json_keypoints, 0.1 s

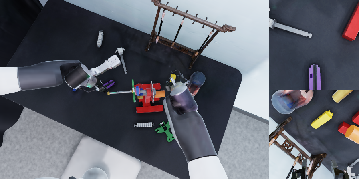R 621 -131 185, 47 19 -86, -78 55 -30, 49. L 472 168 72, 22 -13 -97, -46 -89 1, 39. Camera 321 -96 1029, 21 11 -97, 48 -88 0
{"right": {"points": [564.3, -153.1, 288.4, 647.4, -149.5, 195.4, 593.9, -111.8, 174.4]}, "left": {"points": [445.7, 183.2, 187.4, 458.8, 141.6, 71.8, 486.2, 194.1, 71.2]}}

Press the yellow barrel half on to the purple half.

{"right": {"points": [583.3, -158.8, 237.8, 661.4, -165.9, 140.5, 618.4, -113.2, 126.9]}, "left": {"points": [446.2, 183.5, 188.8, 459.2, 141.7, 73.0, 487.5, 195.5, 72.7]}}
